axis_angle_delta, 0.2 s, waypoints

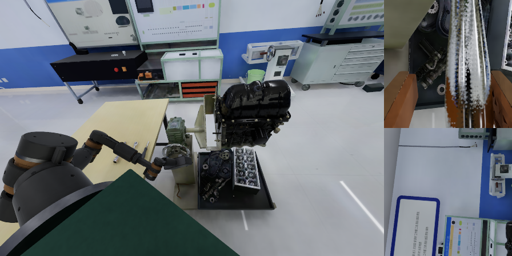R 106 -494 620, 99 1 15, 15 -1 -99, 72. L 436 373 -111, 58 -4 -81, 50 -77 40, 29. Base. Head 35 43. Camera 92 32 625, 59 46 -66, 57 -82 -6

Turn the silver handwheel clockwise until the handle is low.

right position: 0.1 0.0 0.0; rotation: 0.24 0.04 0.97 0.1
left position: -0.5 0.8 -1.7; rotation: 0.82 0.56 -0.10 2.5; gripper: 2.8
base: 0.0 0.0 0.0
head: -0.3 -0.2
